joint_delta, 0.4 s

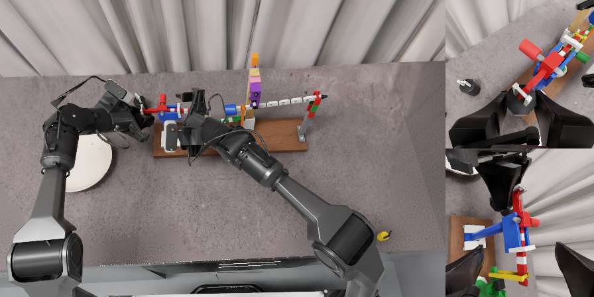R joints 46 110 -104 -5 26 -53, 431 103 195, 66 57 -48, 65 -11 75, 90. L joints 6 99 -90 -40 59 61, 448 203 158, 50 -50 -71, -70 -72 1, 34. Camera 2 9 852, 45 -1 -89, -3 -100 0

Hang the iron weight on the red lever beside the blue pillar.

L481498503509484484466
